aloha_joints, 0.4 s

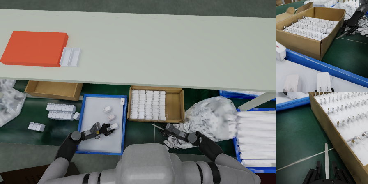R joints -27 58 -26 -108 22 -1 18, 272 -138 18, 44 68 -59, 84 -54 1, 27. L joints 7 64 35 -86 -33 -21 -45, 304 213 36, 26 -82 -50, -95 -31 0, 28. Camera 79 30 1228, 38 -2 -93, -9 -100 -1
[0.122, 1.114, 0.607, -1.504, -0.569, -0.362, -0.788, 0.40, -0.470, 1.011, -0.449, -1.877, 0.392, -0.019, 0.310, 0.38]

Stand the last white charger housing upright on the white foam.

[0.116, 1.106, 0.609, -1.495, -0.565, -0.364, -0.792, 0.68, -0.456, 0.986, -0.463, -1.850, 0.378, -0.024, 0.311, 0.00]
